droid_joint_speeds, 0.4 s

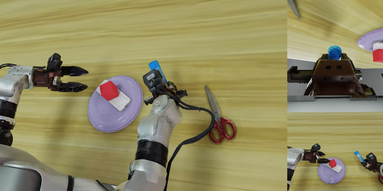R joints -6 -42 11 8 22 23 30, 322 -198 94, 68 39 -62, -54 84 -7, 23. L joints -29 12 -2 14 13 45 -73, 323 36 137, 27 -80 -53, 80 49 -34, 68. Camera 2 -504 733, 37 46 -81, 22 -89 -40

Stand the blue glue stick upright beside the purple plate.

[0.04, 0.24, 0.06, -0.28, 0.05, -0.07, -0.13, 1.00, -0.17, 0.15, 0.22, 0.16, -0.18, 0.22, -0.26, 0.15]
